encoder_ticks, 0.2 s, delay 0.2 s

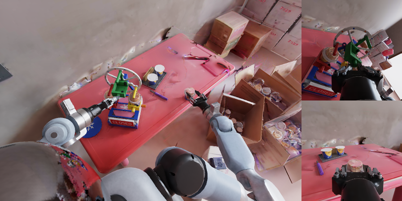R joints -111 59 75 96 51 5 -18, 312 -664 71, 94 -25 -25, -26 -97 0, 55. L joints -6 -63 41 -115 -127 14 -39, 421 -229 253, 31 -86 -41, -49 -51 71, 16. Camera -22 -100 883, 44 -33 -83, -59 -81 0
780,2714,2897,3135,2631,2101,1843,55,1980,1329,2517,743,608,2207,1608,16

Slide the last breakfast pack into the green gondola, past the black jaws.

765,2713,2923,3159,2642,2079,1845,14,1980,1329,2517,743,608,2207,1608,0
